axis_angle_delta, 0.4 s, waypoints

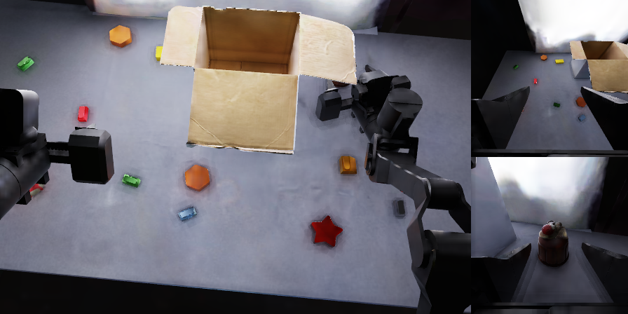R 639 -198 32, 92 32 -22, 33 -94 -1, 86. L 355 252 276, 76 1 -66, 1 -100 -1, 86. Camera 148 -1 747, 37 3 -93, 9 -100 0

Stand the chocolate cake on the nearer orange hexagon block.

right position: 1.5 0.5 -0.1; rotation: 0.73 -0.48 -0.48 0.4
left position: 0.0 0.0 0.0; rotation: -0.03 -0.97 0.23 0.1
